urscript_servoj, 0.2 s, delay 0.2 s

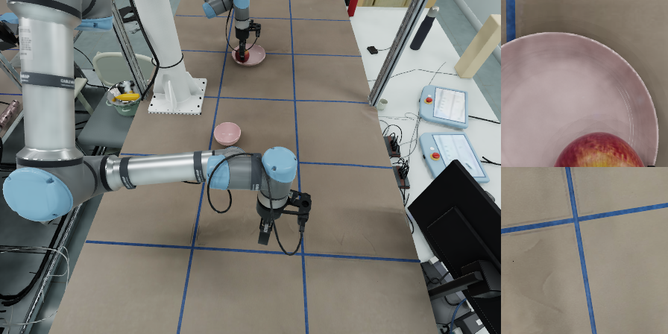R joints 86 -94 101 -97 130 12, 452 -799 210, -6 -8 -99, -16 -98 9, 87. L joints -25 -97 -113 -104 -108 -71, 311 301 44, 0 -1 -100, -1 -100 1, 87. Camera 426 -1123 1004, -3 56 -83, 100 5 0
servoj([1.5008, -1.6471, 1.7547, -1.6867, 2.2745, 0.2167]) # right
rq_move(2) # right
servoj([-0.4426, -1.6924, -1.9692, -1.8098, -1.8772, -1.2473]) # left
rq_move(2) # left

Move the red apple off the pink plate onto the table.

rq_move(0) # right
rq_move(24) # left
